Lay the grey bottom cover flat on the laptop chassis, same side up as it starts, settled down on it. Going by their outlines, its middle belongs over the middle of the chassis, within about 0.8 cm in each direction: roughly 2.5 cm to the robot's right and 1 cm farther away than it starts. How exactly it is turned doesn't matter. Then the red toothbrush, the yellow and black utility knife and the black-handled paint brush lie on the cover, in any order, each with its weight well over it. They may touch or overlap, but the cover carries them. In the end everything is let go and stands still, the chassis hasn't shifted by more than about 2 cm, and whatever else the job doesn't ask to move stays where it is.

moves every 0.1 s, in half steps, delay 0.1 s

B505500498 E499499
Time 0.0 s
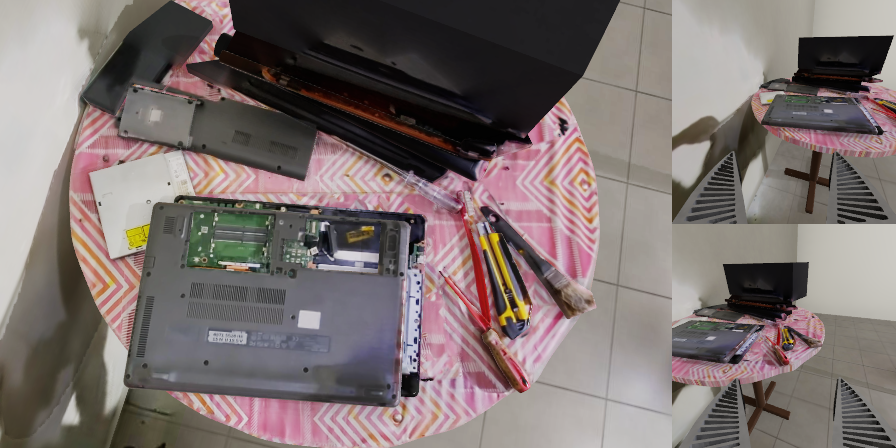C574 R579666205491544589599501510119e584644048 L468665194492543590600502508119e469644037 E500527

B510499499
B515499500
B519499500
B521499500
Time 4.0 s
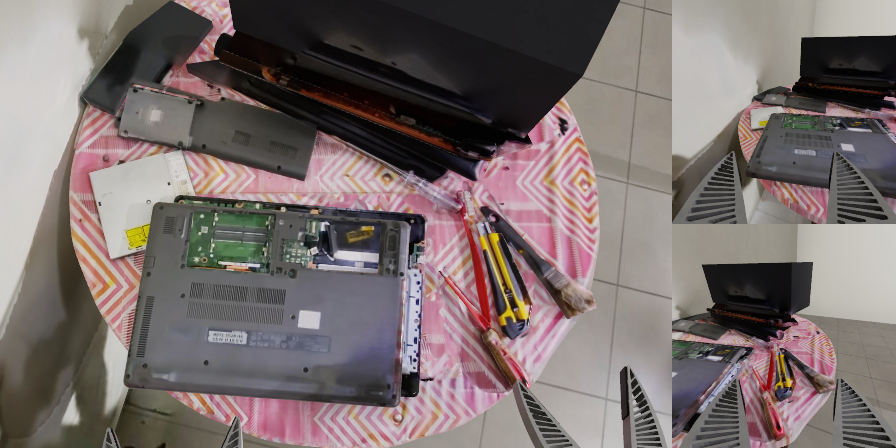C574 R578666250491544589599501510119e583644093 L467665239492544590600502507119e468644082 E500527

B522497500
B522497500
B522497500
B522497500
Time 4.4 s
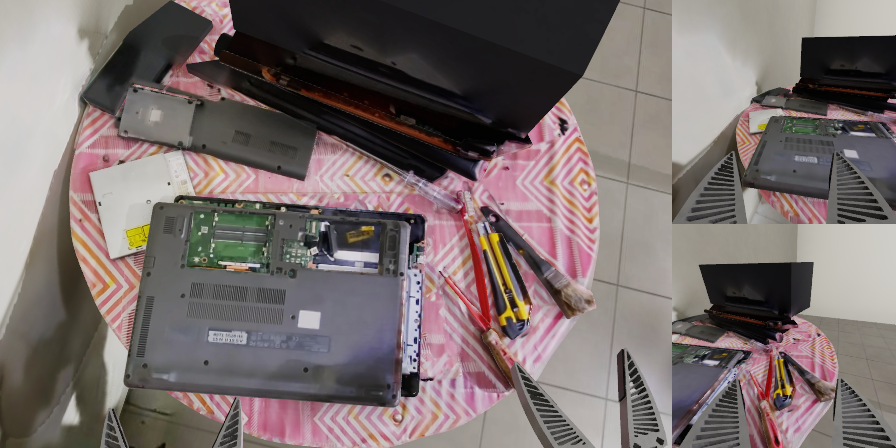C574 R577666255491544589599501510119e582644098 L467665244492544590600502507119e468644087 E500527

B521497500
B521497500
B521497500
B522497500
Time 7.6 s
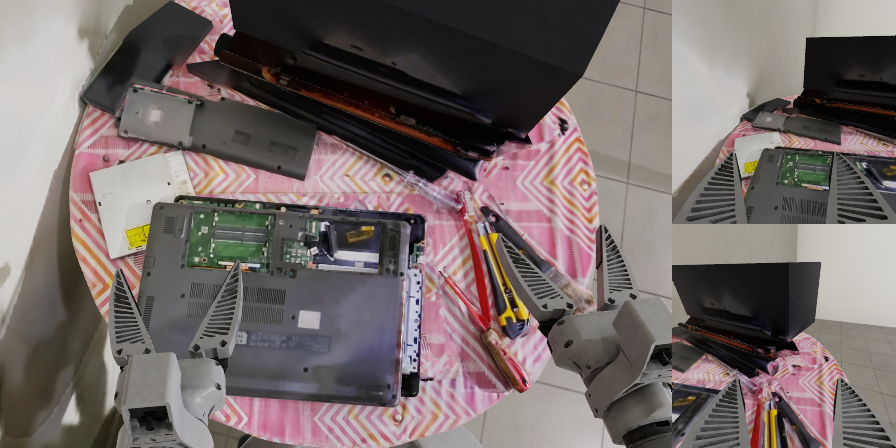C574 R576666292491544589599501510119e581644135 L465665281492544590600502507119e466644124 E500527

hold
hold
R502504498498496500460 L493504493498502500460
R504510496496492498460 L487508489496504500460
R513522491492482495460 L472518475492506499460
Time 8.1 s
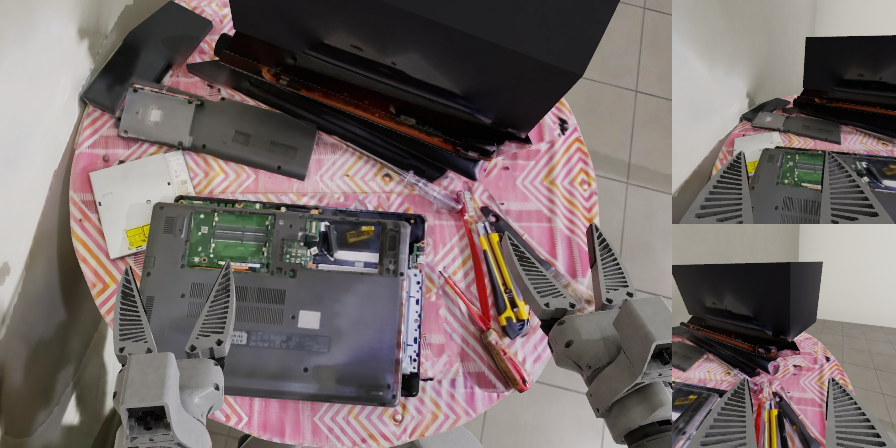C574 R576666292489544589599500512087e583644135 L465665281493544590600502506087e465644124 E500527

R519530488488476495473 L463524467488508499460
R529536486487472493482 L446532455484510501460
R529538486485468493500 L436538446482512500463
R531540487485468491500 L429540442482514502479
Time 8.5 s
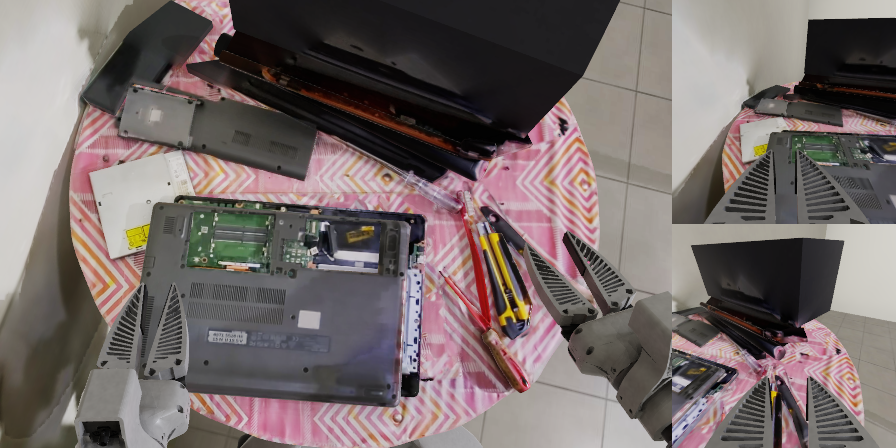C574 R578673289474552582595500530046e596643139 L457671274500552586600501499018e456642121 E500527

R535534489487468491500 L429542442482514502500
R533530489487468493500 L432540448482512500505
R535528491487470493500 L440538453484510501505
R530520497491476493500 L451528462488508501505
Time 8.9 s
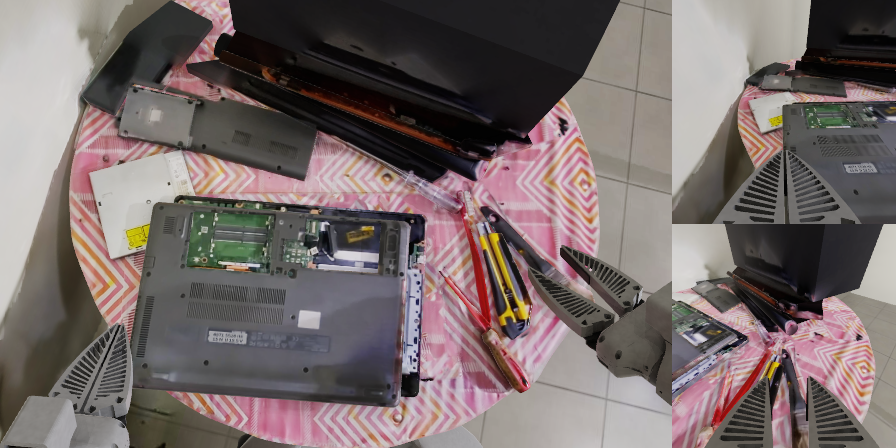C574 R582682285459562567585500553046e611636146 L445678264508561579599501489000e442637117 E500527

R528512500495482494500 L459524468490506501505
R518508500496486496500 L472516477492504501505
R514504501496492498500 L481508486494504501505
R508500503 L493504493498502500505
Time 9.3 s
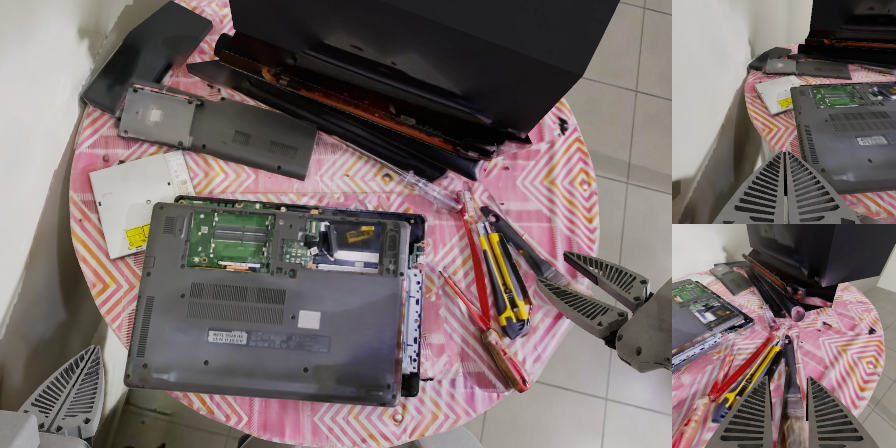C574 R586686284453566558578501563046e616630151 L438683258511566574599501485000e436632115 E500527

R504498502 L496500498500500500505
L502500498500500498505
L502498500500500498505
L502500500500500500505
L502500500500500500505
L502500500500500500505
L502500500500500500505
L502500500500500500505
L506516501500500500505
L512532499500500500505
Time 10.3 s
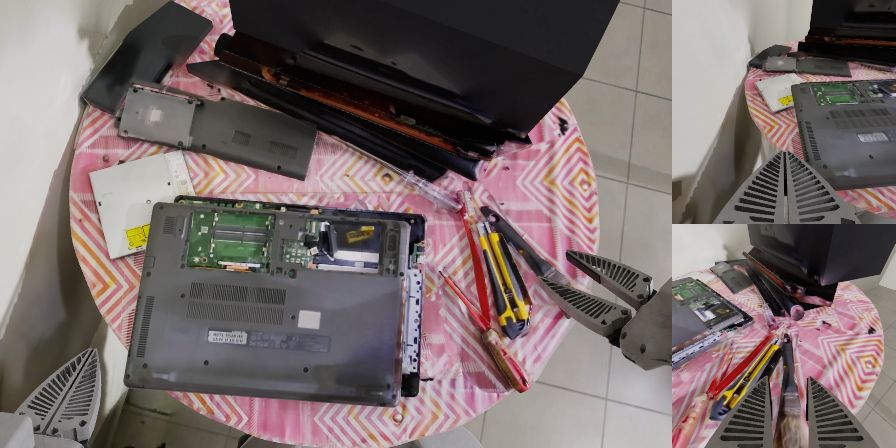C574 R587686284452567557577500564046e616629153 L438683258511567574599500485000e435632114 E500527

L516536501500500500505
L518532504500500500505
L519518508500500500505
L519508510500498500505
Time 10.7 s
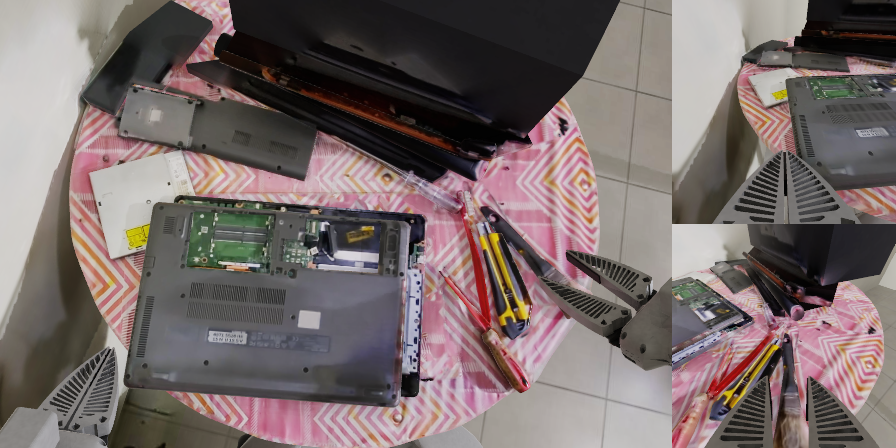C574 R587686284452567557577500564046e616629153 L442689258512567574599500484000e437634114 E500527

L519500514500498502505
L521500512498500500505
L521500512498500500505
L519502512500500500505
